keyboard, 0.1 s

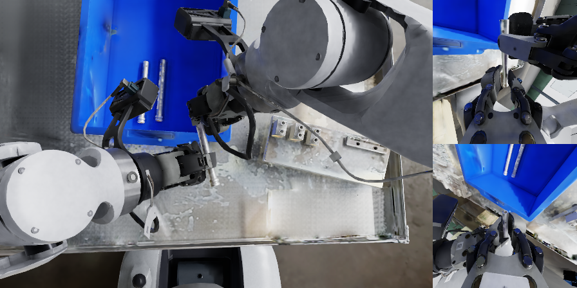R -4 497 80, -48 87 -13, 84 50 21, 11. L 8 494 16, 64 75 18, 72 -66 19, 10. Camera 694, 5 100 8, 100 -5 0

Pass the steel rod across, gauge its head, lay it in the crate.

R> d1 w1 x11 L> x10
